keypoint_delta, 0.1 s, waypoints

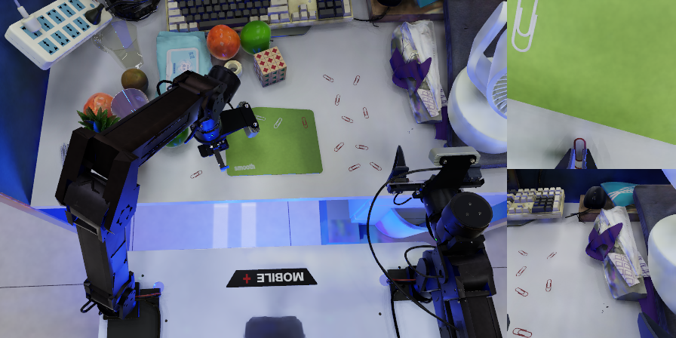R 321 750 288, -6 24 97, 100 2 5, 88. L -99 859 340, -1 100 1, 37 1 -93, 8. Camera 871, -1 95 32, 100 1 0

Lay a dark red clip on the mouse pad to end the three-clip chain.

R500500500 L506483498498499504503500491
